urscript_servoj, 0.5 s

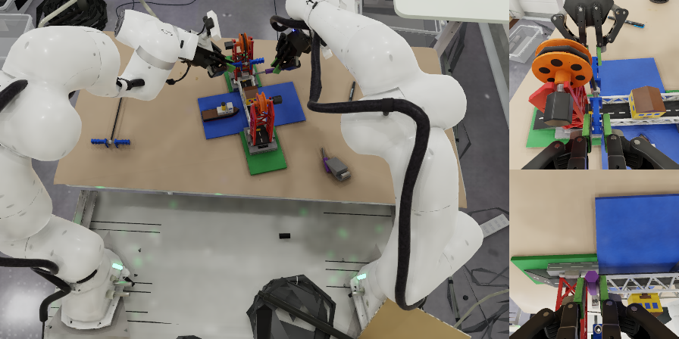R joints 37 32 -24 -90 46 112 74, 617 -86 83, -14 48 -87, -96 -28 0, 15. L joints -17 10 -7 -120 -74 144 108, 573 55 132, 22 -74 -64, -96 -28 0, 12. Camera -224 -27 1051, 44 0 -90, 4 -100 2
servoj([0.6449, 0.5522, -0.4136, -1.5676, 0.8052, 1.9508, 1.2892]) # right
rq_move(210) # right
servoj([-0.3038, 0.1798, -0.1225, -2.1012, -1.2931, 2.5141, 1.8862]) # left
rq_move(218) # left

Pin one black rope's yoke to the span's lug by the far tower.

rq_move(255) # right
servoj([-0.2997, 0.2163, -0.1228, -2.0904, -1.3210, 2.5185, 1.9295]) # left
rq_move(255) # left
